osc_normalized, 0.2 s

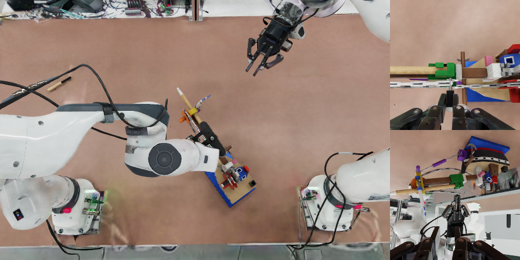R 371 -178 374, -73 56 -40, -60 -80 -2, 22. L 123 -13 236, 29 -29 -91, -84 -54 -9, 10. Camera -85 18 1042, 34 0 -94, -1 -100 -1

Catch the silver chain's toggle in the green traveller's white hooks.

[0.000, 0.000, 0.000, 0.000, 0.000, 0.000, 0.50, -0.013, -0.006, -0.032, 0.000, 0.000, 0.000, 1.00]
